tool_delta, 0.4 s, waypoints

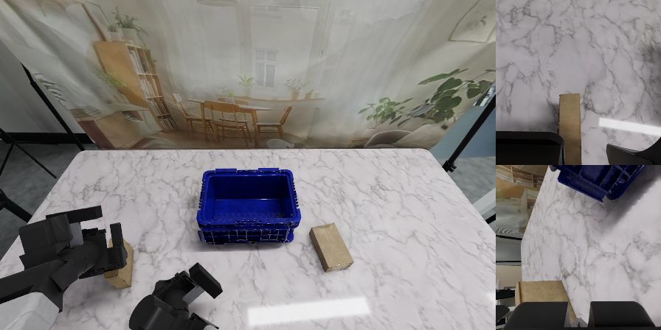R -233 644 165, -36 50 79, 51 81 -28, 0. L -348 577 206, -15 76 63, 97 0 22, 74. Camera 715, 0 74 68, 100 0 0

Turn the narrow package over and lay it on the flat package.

R500500500499500498500 L491495514500499499499
